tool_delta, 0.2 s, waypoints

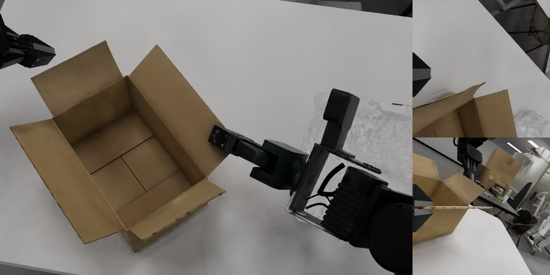R 23 714 373, -80 23 56, 47 81 34, 3. L -255 705 513, 66 71 24, 34 0 -94, 0. Camera 849, 0 89 46, 100 0 0

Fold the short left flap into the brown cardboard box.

R500500500500500500497 L506518501500500500500
